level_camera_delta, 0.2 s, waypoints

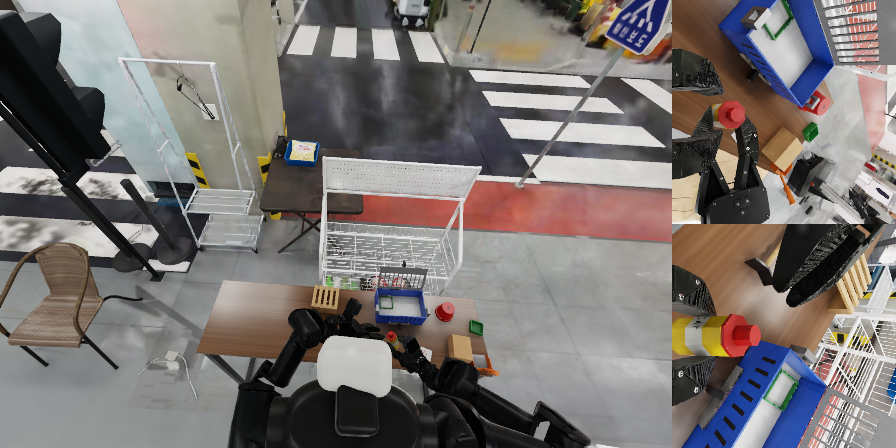R 280 1196 369, -31 67 67, 83 -15 53, 36. L 216 1122 374, 82 55 14, 43 -43 -79, 36. Camera 1303, 3 77 64, 100 -3 0

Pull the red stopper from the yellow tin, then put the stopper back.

R501500500500500500464 L506503500500500500501
